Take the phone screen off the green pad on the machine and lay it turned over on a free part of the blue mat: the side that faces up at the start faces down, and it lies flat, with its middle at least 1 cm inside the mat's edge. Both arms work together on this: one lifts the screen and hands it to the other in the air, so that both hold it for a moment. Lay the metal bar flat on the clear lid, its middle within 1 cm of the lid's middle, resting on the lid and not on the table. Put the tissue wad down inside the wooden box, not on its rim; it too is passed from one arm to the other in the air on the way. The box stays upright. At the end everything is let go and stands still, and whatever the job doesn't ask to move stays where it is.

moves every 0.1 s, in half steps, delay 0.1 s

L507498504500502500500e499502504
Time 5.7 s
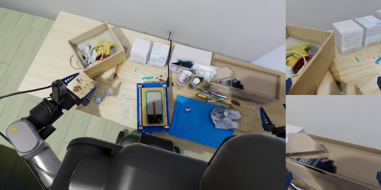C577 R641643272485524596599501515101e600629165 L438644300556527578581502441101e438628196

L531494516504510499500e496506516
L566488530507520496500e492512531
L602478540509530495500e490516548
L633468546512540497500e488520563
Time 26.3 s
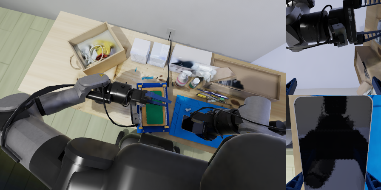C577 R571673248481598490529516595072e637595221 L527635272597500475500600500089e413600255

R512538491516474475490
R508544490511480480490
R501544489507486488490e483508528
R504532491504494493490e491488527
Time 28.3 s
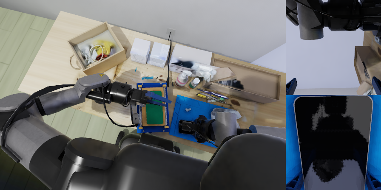C577 R574692247500600500513500599072e631596233 L527635272597500475500600500089e413600255

R500500500500500500515
R500500500500500500512
hold
hold
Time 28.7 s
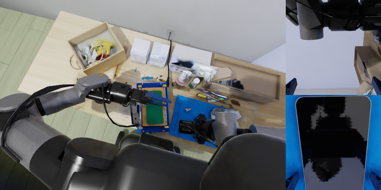C577 R574692247500600500513500599085e631595233 L527635272597500475500600500089e413600255

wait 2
R500478500
R500458500
R501440504
R502434506
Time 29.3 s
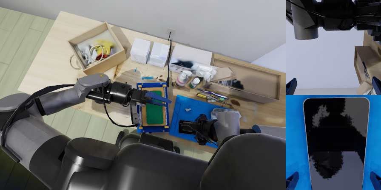C577 R574687246500600499513501599086e631593233 L527635272597500475500600500089e413600255

R502458508e503462512
R502486508e501478510
hold
hold
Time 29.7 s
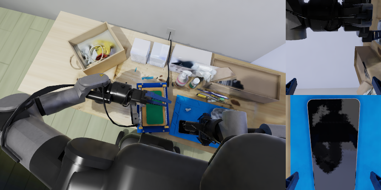C577 R574680247500600500513500599086e632587235 L527635272597500475500600500089e413600256

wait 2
L499502498502502501500e501498504
L499502488509508504500e500494508
L495504474516516506500e501486510
L492504463525522508500e500480515
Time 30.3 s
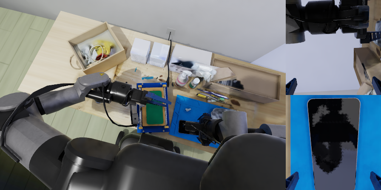C577 R574680247500600500513500599086e632587235 L527636270596503471499600505089e413599256

L484510459534528511500e498472517
L478516456541534514500e499466519
L469524461548536516500e500460521
L459532466553538519500e497454519
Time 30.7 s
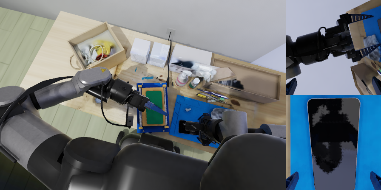C577 R574680247500600500513500599086e632587235 L523639262587521455494595532089e412593260

L448538475555540520500e498452517
L440542492558542523500e500450515
L434544510561540525500e499448513
L431540527561538525500e501448510
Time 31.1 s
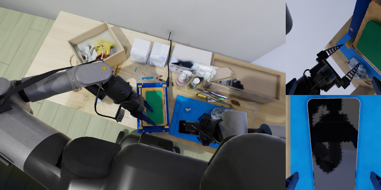C577 R574680247500600500513500599086e632587235 L512647258566554448495573568089e412583263

L427536545559538525500e500450506
L429528557557534526500e501452504
L434518568557530526500e499454498
L439508571552528523500e499458496
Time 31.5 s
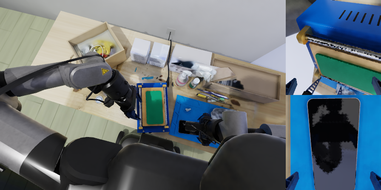C577 R574680247500600500513500599086e632587235 L497654268541583464506538592089e412573264

L447498573547524520500e500462494
L456492566540518518500e500468494
L465490555533514516500e498474494
L474490542524510512500e498482494
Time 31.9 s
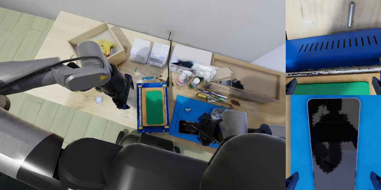C577 R574680247500600500513500599086e632587235 L486654283525596488517508598089e412566263

L485494523514506506500e499490496
L494498508505502503500e499496496
hold
hold
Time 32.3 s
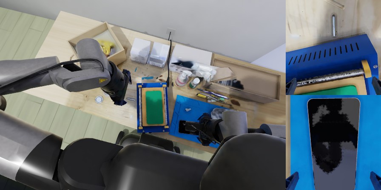C577 R574680247500600500513500599086e632587235 L484653287520598496521500598089e412565263

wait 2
L501518504e501510504
L504562514499496498500e504534515
L504614514501494496500e511562524
L499646496e516578527
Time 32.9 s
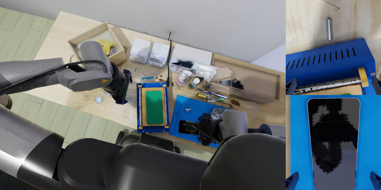C577 R574680247500600500513500599086e632587235 L484661290521598497519499598089e413569265

L498640476497500503500e519576524
L497598474e517554516
L500542484e508524506
L499510496
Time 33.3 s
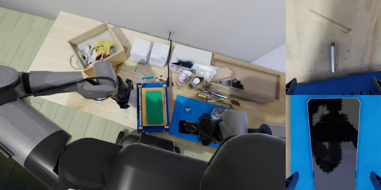C577 R574680247500600500513500599086e632587235 L484684287520598496519500598089e416581269

hold
hold
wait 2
L500506500500502500460
L501512502500502500460
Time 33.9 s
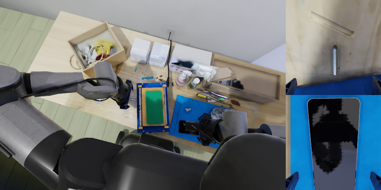C577 R574680247500600500513500599086e632587235 L484685287520598496519500598083e416582269

L500516500500500500460
L499512498500500500465
L499510496498500501477
L498510499498500501491
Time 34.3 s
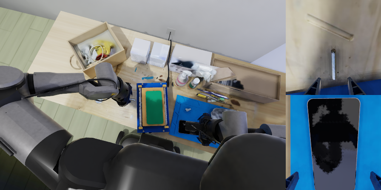C577 R574680247500600500513500599086e632587235 L484687287520598496519500598027e416583269

L498512499
L499512498
L499510498
L499508498
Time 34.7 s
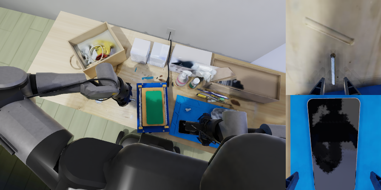C577 R574680247500600500513500599086e632587235 L484689287520598496519500598022e417585269

L499508498
L499510496
L497510497
L499508498
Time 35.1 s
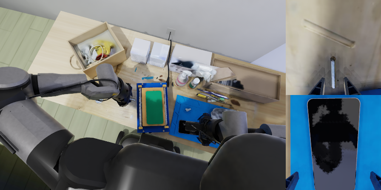C577 R574680247500600500513500599086e632587235 L484690287520598496519500598022e417586269

L499508498
L499510498
L499510498
L499510498
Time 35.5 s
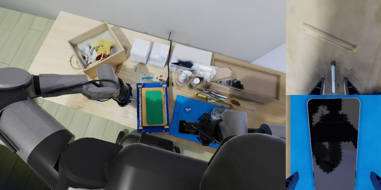C577 R574680247500600500513500599086e632587235 L484692287520598496519500598022e417587269

L499506498
L499504496
hold
hold
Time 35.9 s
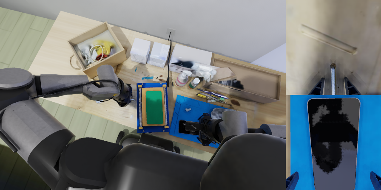C577 R574680247500600500513500599086e632587235 L484693287520598496519500598022e417587269

hold
hold
L500500500500500500478
L500500500500500500478
L500500500500502500490
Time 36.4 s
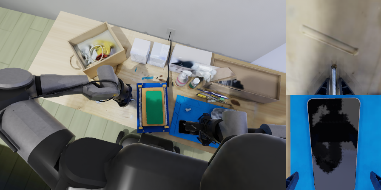C577 R574680247500600500513500599086e632587235 L484693287520598496519500598008e417587269

L500500500500502500495
L500500500500500500495
L500500500500500500495
hold
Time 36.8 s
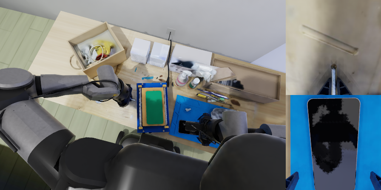C577 R574680247500600500513500599086e632587235 L484693287520598496520500598005e417587269

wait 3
L500490500
L500480500
L499474502
L499472504
L499482504
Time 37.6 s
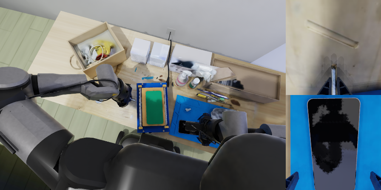C577 R574680247500600500513500599086e632587235 L484690286520598495520501598005e417585269

L501492504
L501498504
L501498504
L501498504
L501498502
L501498502
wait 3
L498498501499498498495e497498497
L492500500499494496495e491498490
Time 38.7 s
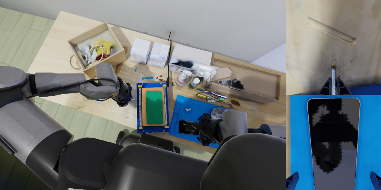C577 R574680247500600500513500599086e632587235 L484688287520598496520500598005e416584269

L482504497497488497495e484500480
L471506493495484495495e479500470
L462506492494480493495e473496464
L450506493495476495495e471490456
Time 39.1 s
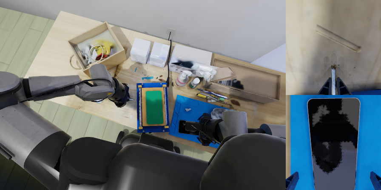C577 R574680247500600500513500599086e632587235 L480689286524597495512502599005e413584264

L440506494495474495495e471486454
L431504496495472497495e472480452
L421502499496472501495e475474453
L419500499499472502495e478468456
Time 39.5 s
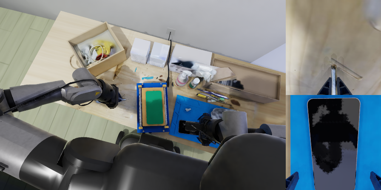C577 R574680247500600500513500599086e632587235 L469689286528596497494505600005e407580255

L415498500501474502495e483462459
L413494499501478504495e486460464
L415492500502482508495e491460474
L423492500502484508495e495462481
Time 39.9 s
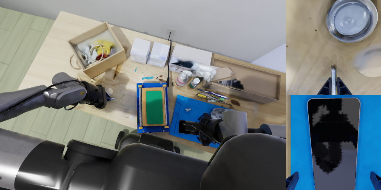C577 R574680247500600500513500599086e632587235 L452688286526596502478504597005e404573248

L434492500502486508495e499464488
L442492501502490508495e500470494
L454494500502494506495e501476496
L467496501501496504495e501482498
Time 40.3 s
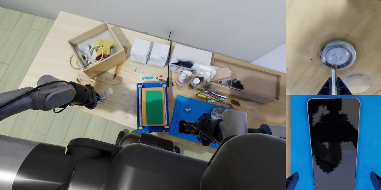C577 R574680247500600500513500599086e632587235 L440686287521598506470501595005e404566245

L479498500e502490499
L490498501e500494500
hold
hold
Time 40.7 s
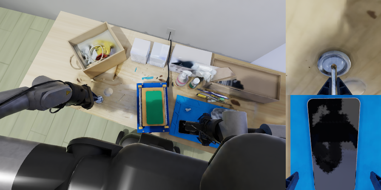C577 R574680247500600500513500599086e632587235 L437686287520598506469500595005e404564245

hold
hold
L500506500
L500510500
L499512498
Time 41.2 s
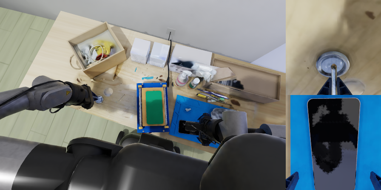C577 R574680247500600500513500599086e632587235 L437686287520598507469500595005e404565245

L499510498
L499508498
L499508498
L499510496
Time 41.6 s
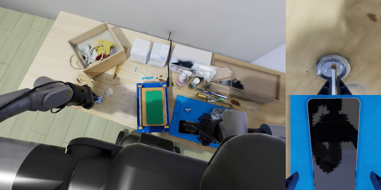C577 R574680247500600500513500599086e632587235 L437688287520598507469500595005e403568244

L501510496
L501510496
L499510498
L499510498
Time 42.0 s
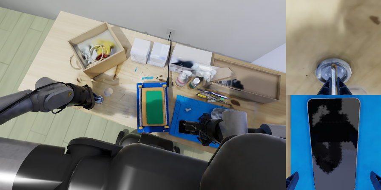C577 R574680247500600500513500599086e632587235 L436689287520598507469500595005e403570243

L499510498
L501510498
L501508498
L499504498
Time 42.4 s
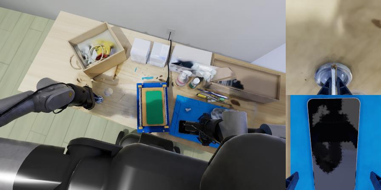C577 R574680247500600500513500599086e632587235 L437691287520598507469500595005e402572242

hold
hold
hold
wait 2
L501502498500498500514
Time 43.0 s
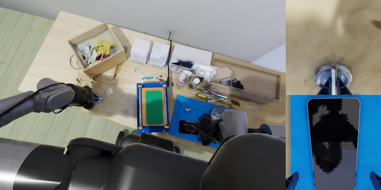C577 R574680247500600500513500599086e632587235 L436691287520598507469500595005e402573242

L502502499500498500512
L502500499500500500509
hold
hold
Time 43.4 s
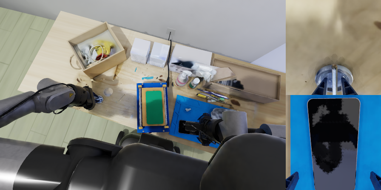C577 R574680247500600500513500599086e632587235 L436692287520598507468500595016e402572242

hold
L500488500
L500478500
L501472502502500499522
L501472502500500500522
L498474501500502500512
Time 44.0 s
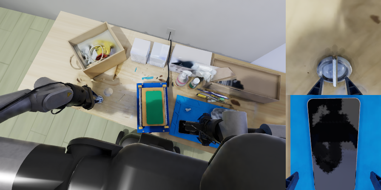C577 R574680247500600500513500599086e632587235 L436687286520598507468500595030e403567244

L501474502
L499484498
L500494500
hold
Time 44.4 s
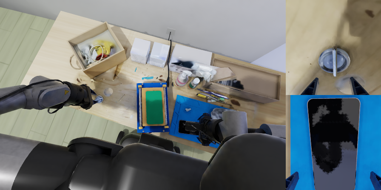C577 R574680247500600500513500599086e632587235 L436683286520598506468500595037e405560247

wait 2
R499502502498496501500e497496505
R495508512495490504500e494488514
R491512527492484508500e490478524
R489512549492482510500e484466531
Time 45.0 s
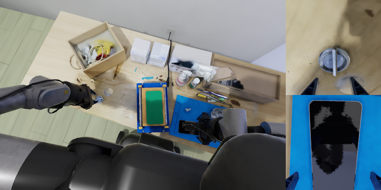C577 R573681248497600497508503600086e631585236 L436683287520598507468500595037e406560247

R489508572495482514500e481460536
R488502591502484516500e478456535
R493494602510490514500e481456528
R494488593511492511500e484464523
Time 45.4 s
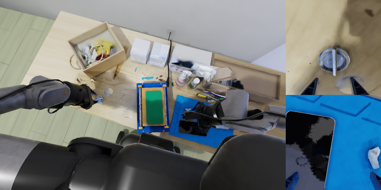C577 R570682262487599494494505600086e628578242 L437683287520598507468500595037e406560247

R499490563510496506500e489476513
R502496529e495490505
R499500504
hold
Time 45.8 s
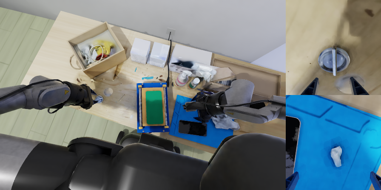C577 R569681272483599499492500600086e626573245 L437683287520598507468500595037e406560247

hold
hold
R499518502497494513460
R499532504498492521460
R507528504498500515463
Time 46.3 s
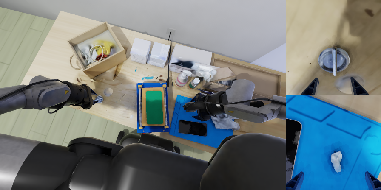C577 R568683272477597497488500599064e627575244 L437683287520598507468500595037e406560247

R502522501497500511482e512536482
R499522504499498511493e510538483
R500522500498500509500
R498518501498498507500
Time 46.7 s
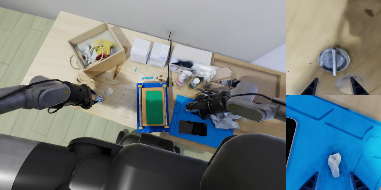C577 R569688273469595496486500599037e629581241 L437683287520598507468500595037e406560247

R499514502500498506500
R499508502
R498508501
R499508502
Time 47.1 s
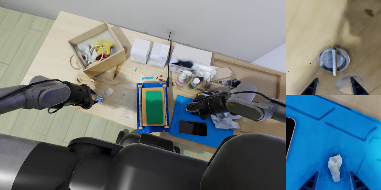C577 R568690273466594495485500599037e629584240 L437683287520598507468500595037e406560247

R496510501
R498510499
R498508499
R499504498
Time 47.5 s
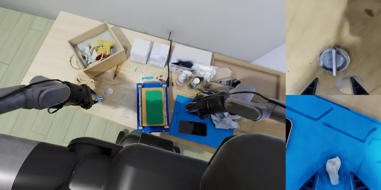C577 R568692273466594495485500599037e629585240 L437683287520598507468500595037e406560247

hold
hold
hold
R500502500500500500464
R500502500500500500464
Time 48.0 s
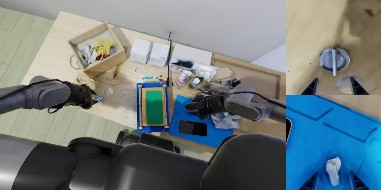C577 R568692273466594495485500599030e629585240 L437683287520598507468500595037e406560247

R500502500500500500477
R500500500500500500490
R500500500500500500491
R500500500500500500491
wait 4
R500490500
R500480500
